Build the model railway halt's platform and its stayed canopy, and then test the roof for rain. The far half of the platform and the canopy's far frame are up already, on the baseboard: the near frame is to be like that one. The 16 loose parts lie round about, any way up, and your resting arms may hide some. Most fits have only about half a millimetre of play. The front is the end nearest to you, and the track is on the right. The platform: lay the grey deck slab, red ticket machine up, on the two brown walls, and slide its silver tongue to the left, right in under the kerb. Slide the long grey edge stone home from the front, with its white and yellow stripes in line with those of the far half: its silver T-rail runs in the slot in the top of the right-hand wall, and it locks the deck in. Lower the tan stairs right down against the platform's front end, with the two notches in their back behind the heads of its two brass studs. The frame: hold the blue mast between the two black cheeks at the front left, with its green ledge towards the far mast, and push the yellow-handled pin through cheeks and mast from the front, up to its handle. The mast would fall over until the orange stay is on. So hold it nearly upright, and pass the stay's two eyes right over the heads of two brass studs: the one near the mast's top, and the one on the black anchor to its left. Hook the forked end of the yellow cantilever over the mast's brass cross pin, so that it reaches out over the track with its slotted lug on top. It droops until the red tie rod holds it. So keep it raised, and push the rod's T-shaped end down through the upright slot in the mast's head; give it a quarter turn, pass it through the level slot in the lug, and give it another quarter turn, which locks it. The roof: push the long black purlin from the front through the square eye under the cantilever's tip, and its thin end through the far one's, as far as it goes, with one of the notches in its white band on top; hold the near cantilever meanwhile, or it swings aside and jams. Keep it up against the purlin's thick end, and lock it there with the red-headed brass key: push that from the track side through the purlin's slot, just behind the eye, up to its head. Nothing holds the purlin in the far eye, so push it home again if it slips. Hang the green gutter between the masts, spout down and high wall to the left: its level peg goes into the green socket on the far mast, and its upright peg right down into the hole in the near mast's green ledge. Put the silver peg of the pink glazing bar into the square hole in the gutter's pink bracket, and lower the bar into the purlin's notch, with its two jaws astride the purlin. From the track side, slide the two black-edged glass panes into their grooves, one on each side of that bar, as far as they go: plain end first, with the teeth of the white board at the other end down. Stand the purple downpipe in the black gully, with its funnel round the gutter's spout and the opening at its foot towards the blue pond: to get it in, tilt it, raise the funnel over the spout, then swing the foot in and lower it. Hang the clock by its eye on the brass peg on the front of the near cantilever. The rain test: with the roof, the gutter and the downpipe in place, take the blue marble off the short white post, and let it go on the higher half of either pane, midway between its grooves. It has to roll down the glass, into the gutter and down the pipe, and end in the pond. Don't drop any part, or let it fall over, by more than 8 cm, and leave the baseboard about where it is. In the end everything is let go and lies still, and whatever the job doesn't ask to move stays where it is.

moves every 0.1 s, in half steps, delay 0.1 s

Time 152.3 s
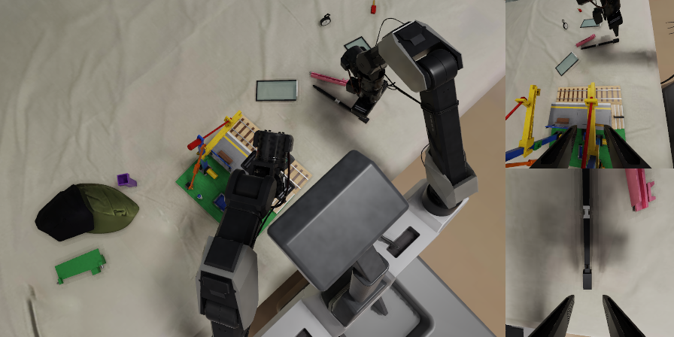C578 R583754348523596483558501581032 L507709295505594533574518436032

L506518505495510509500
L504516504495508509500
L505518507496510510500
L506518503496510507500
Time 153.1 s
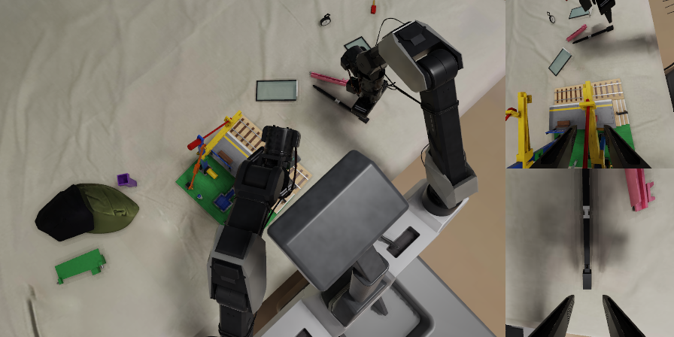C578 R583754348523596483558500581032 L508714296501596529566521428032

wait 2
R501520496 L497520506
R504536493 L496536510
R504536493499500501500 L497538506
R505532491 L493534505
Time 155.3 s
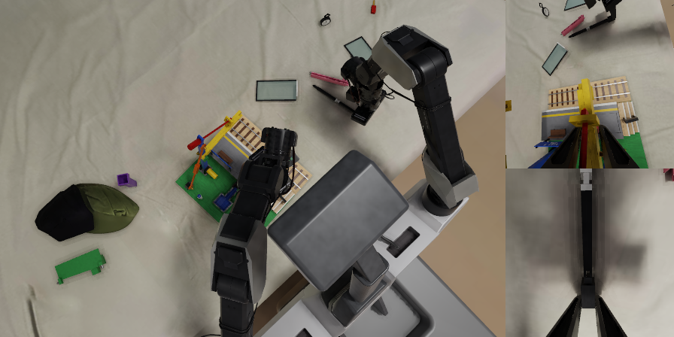C578 R586764346522596483558501581014 L509726299500596529564522427021

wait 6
R498468496497500503490
R497436492
R490432467486500512490
R478444450479502524490
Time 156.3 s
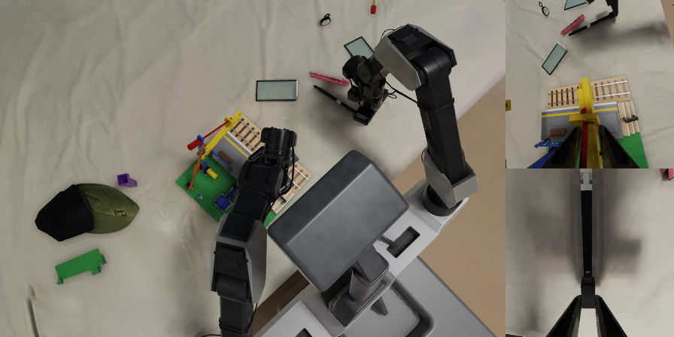C578 R584757344518596479558507581014 L508726299500596529564522427021

R481458434473504521490
R485464430471504520490
R482466430470502521490
R481464432473502521490
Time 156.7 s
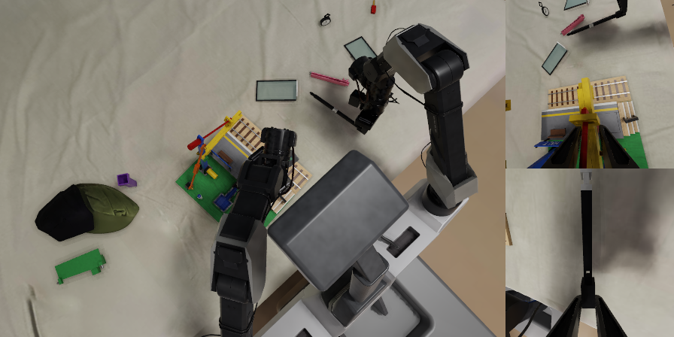C578 R580752332503593462557530577014 L508726299500596529564522427021

R484464431471502520490
R483462429470502521490
R482464430470502521490
R483466429470502521490
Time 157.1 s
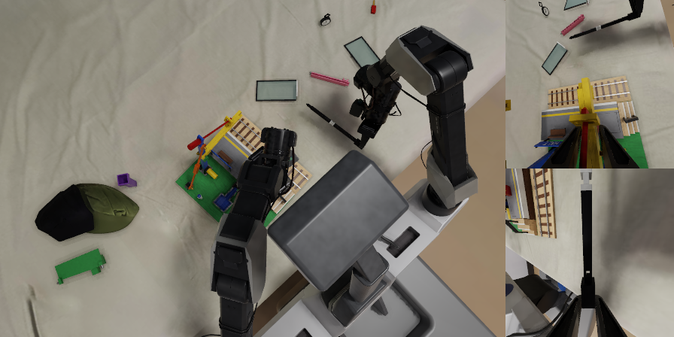C578 R575746318486581443550556566014 L508726299500596529564522427021

R482466427470502521490
R482466427468502520490
R482466427468500520490
R483466429468500520490
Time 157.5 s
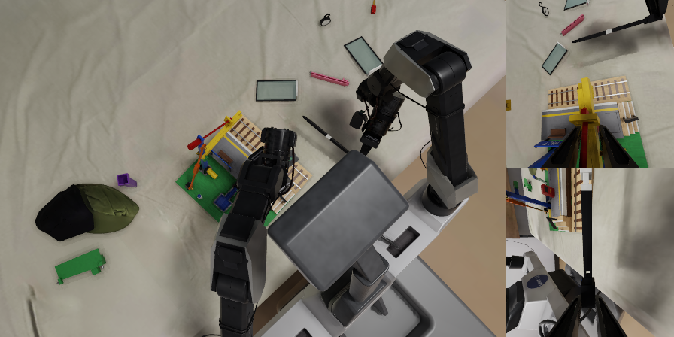C578 R570740305472565429539575553014 L508726299500596529564522427021

R485466427468500520490
R483468429470502519490
R483468429468502520490
R482470430470500521490
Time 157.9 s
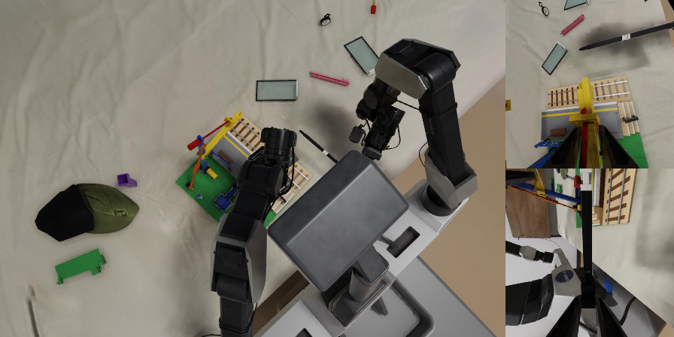C578 R566734291461543419527590535014 L508726299500596529564522427021

R484472431471500520490
R484472434471498520490
R491482457481498512490
R491488465486498506490
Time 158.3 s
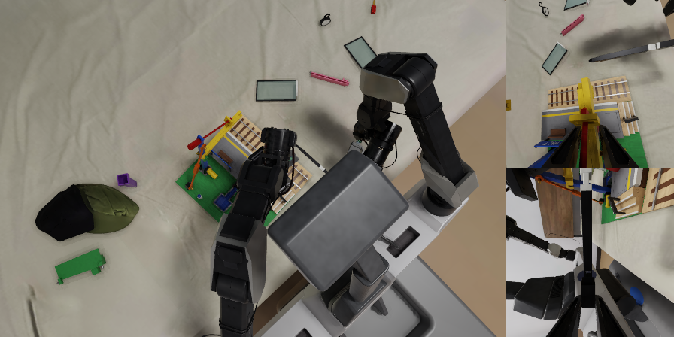C578 R563730281456524413515597519014 L508726299500596529564522427021

R487486467488500511490
R488484465488498511490
R491486471489498506490
R493490481493498505490
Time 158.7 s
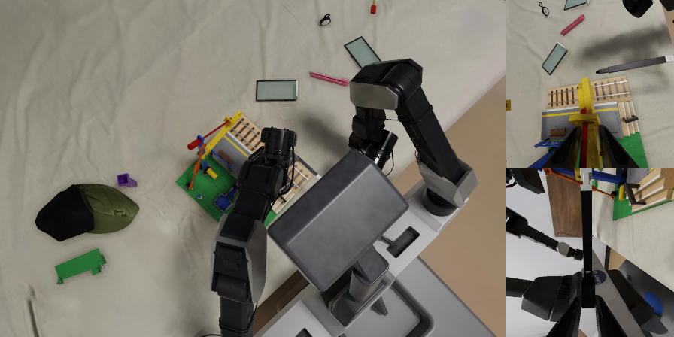C578 R560728275455513412509599510014 L508726299500596529564522427021

R492492485
R489494488
R488492489
R487490491
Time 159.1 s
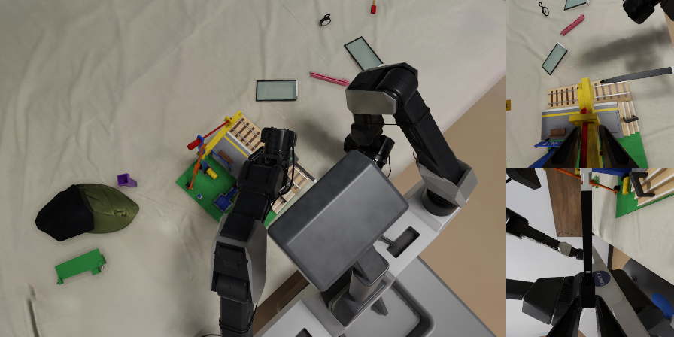C578 R558728272455512411510599508014 L508726299500596529564522427021

R487490491
R490490491
R494492495
R499492499
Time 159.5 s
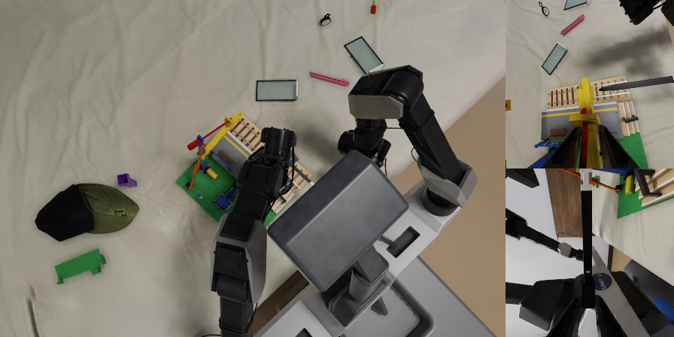C578 R556727271455512411509599509014 L508726299500596529564522427021

R500494500
R500494500
R500494500
R500494500
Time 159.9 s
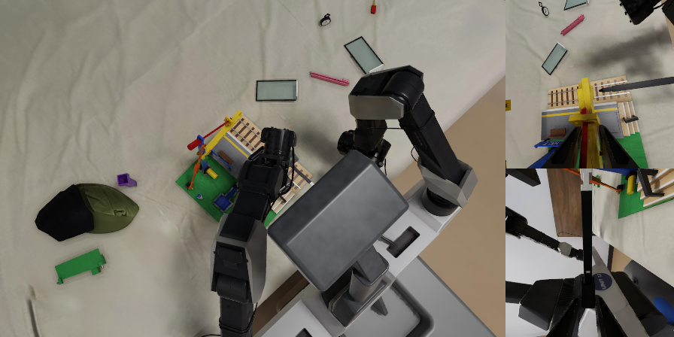C578 R556727271455512411508599509014 L508726299500596529564522427021

R500494500
R501496499
hold
hold
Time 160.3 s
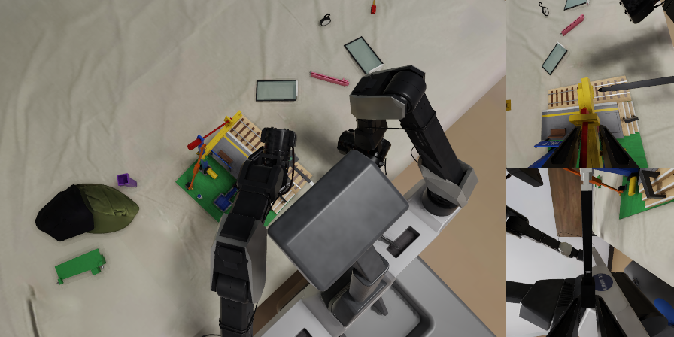C578 R556727271455512411507599510014 L508726299500596529564522427021

hold
R496500504
R493502510501498499490
R488504513
R488504513
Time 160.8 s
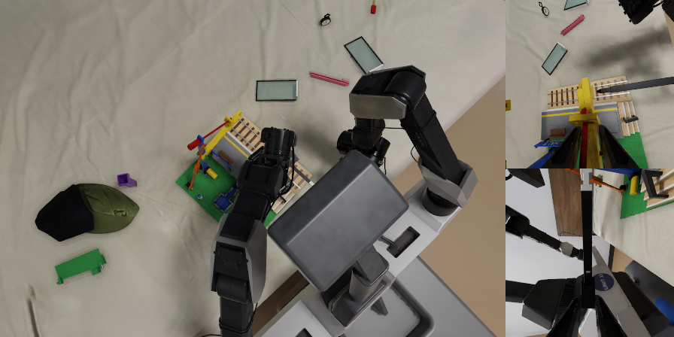C578 R555726272456511411507599509014 L508726299500596529564522427021

R489502512
R489504512
R489504512
R489504512
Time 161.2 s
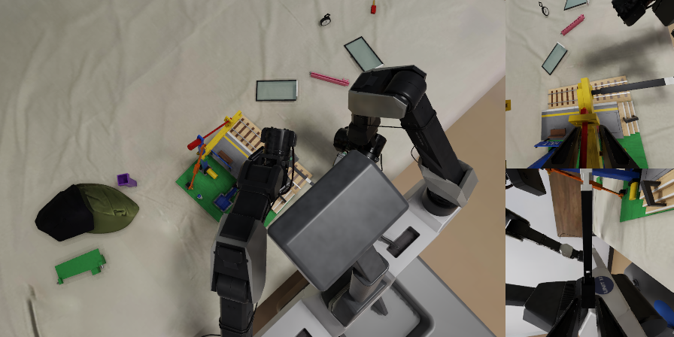C578 R553726274456512411507599509014 L508726299500596529564522427021

R493504507
R497504503
hold
hold
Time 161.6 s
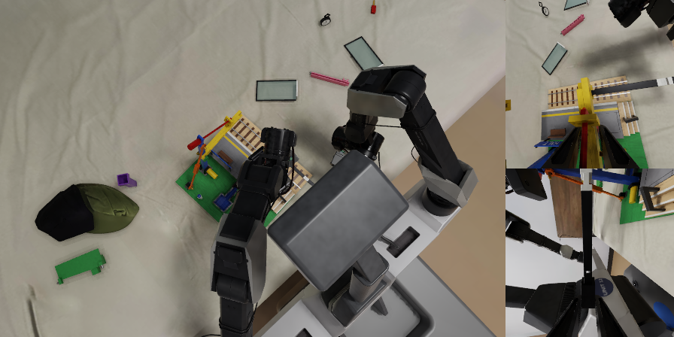C578 R552726275456512411507599510014 L508726299500596529564522427021

R500504503
R500504503
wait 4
R496498504
R492498506
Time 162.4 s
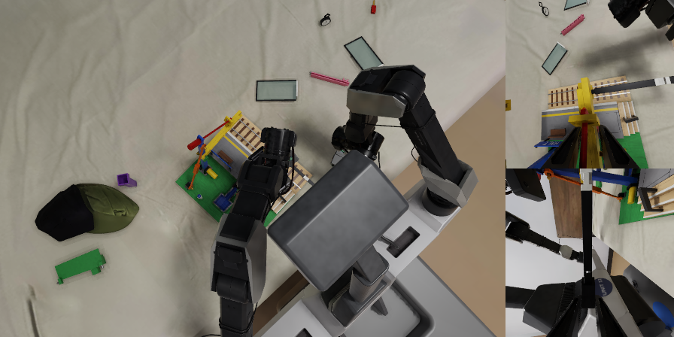C578 R552726275456512411508599510014 L508726299500596529564522427021

R489498509
R488498511500500497490
R493498507
R493500507
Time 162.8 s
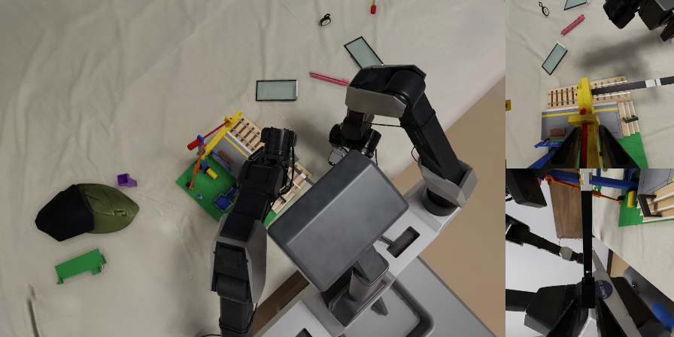C578 R550726277456513411508599510014 L508726299500596529564522427021

R490500508
R489502509
R495500506
hold
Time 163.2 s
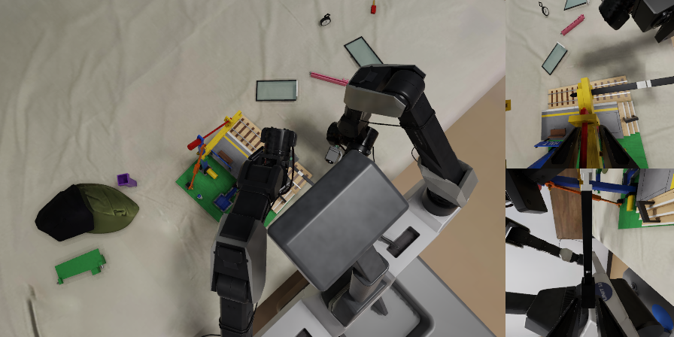C578 R548726278456513411509599510014 L508726299500596529564522427021

hold
hold
R482500517
R465500533
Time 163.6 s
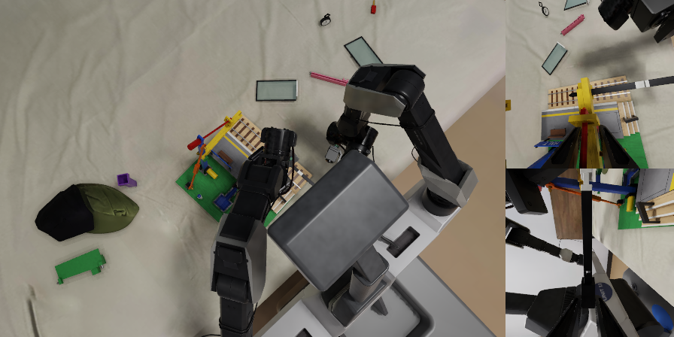C578 R548726279456512411509599509014 L508726299500596529564522427021

R454502542
R454502542
R454502542
R453502541
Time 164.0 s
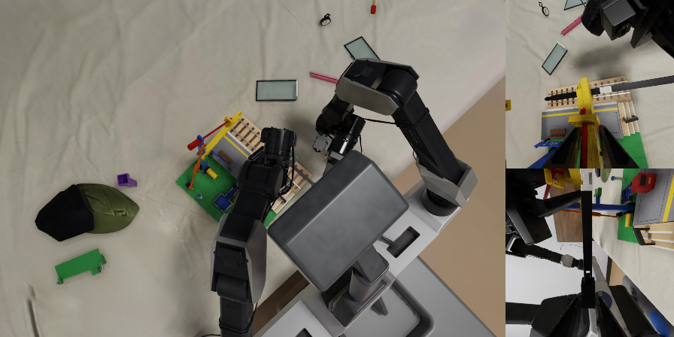C578 R539725287456513411509599510014 L508726299500596529564522427021

R458502538
R466502532
R472502526
R484502515
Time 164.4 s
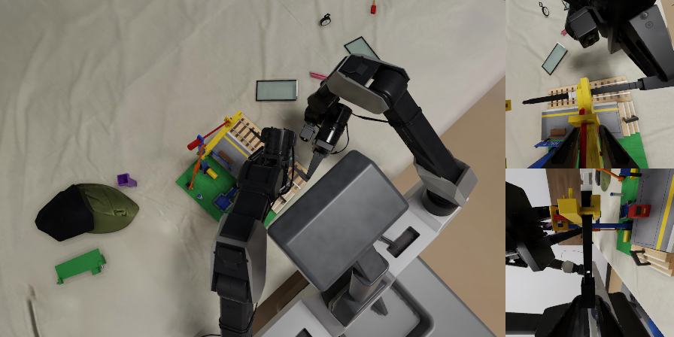C578 R531725294456513411509599510014 L508726300500596529564522427021

R486502512
R486500512
R485500514
R488500511
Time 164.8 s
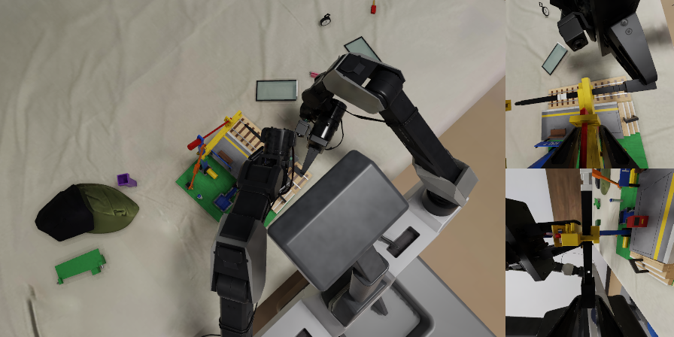C578 R529726296456513411509599510014 L508726300500596529564522427021

R488500511
R488500511
R488502511
R493502507
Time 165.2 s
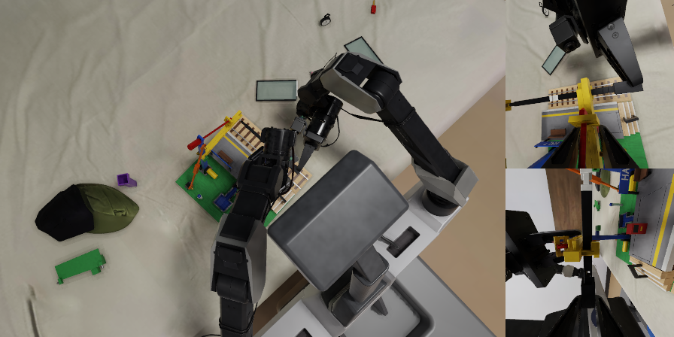C578 R526726298456513411509599510014 L508726300500596529564522427021

hold
hold
hold
hold
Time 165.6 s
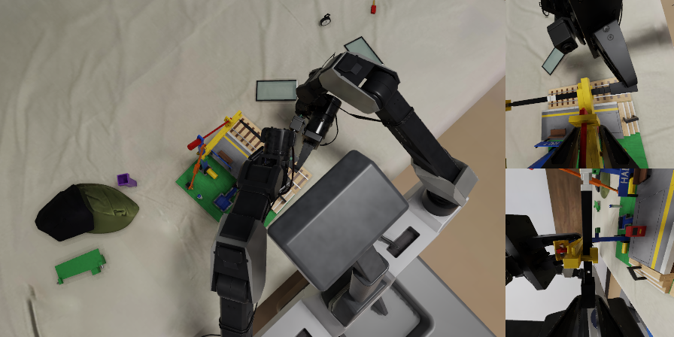C578 R526726299456513411509599510014 L508726300500596529564522427021

R496500502
R495500503
R492500506
R489500509
R493500507
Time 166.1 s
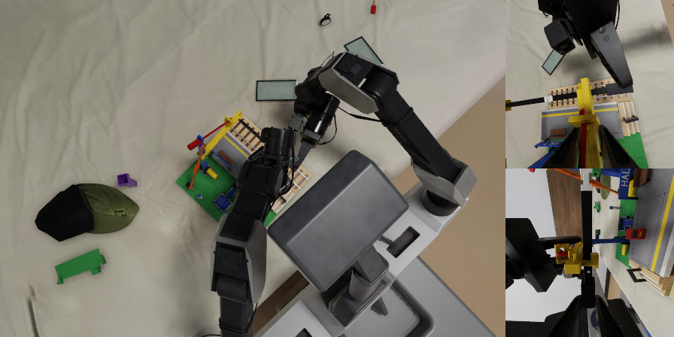C578 R524726300456513411509599510014 L508726300500596529564522427021

R495500506
R490500508
R492502506
hold
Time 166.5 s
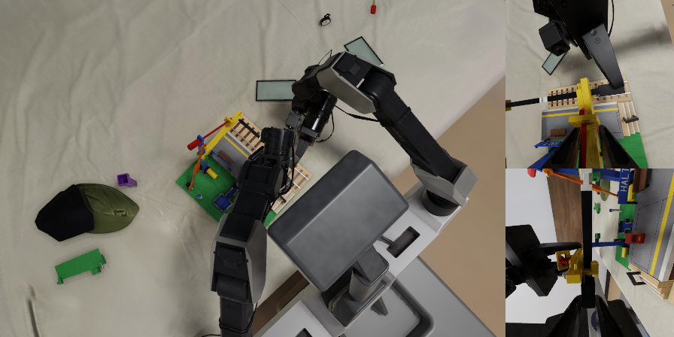C578 R523726301456513411509599510014 L508726300500596529564522427021

hold
hold
R496500504
R490500508
R489500509
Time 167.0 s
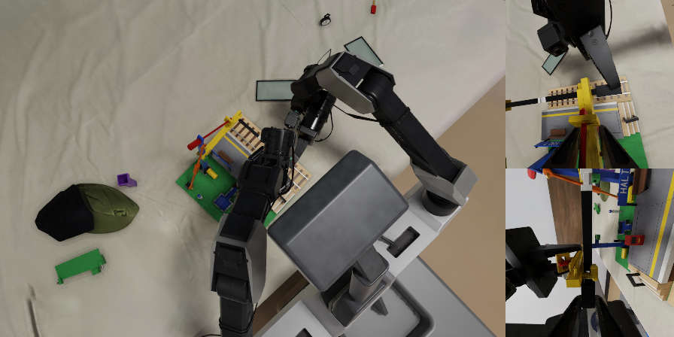C578 R523726302456513411509599510014 L508726300500596529564522427021

R489500509
R495500506
R497500503
R496500502
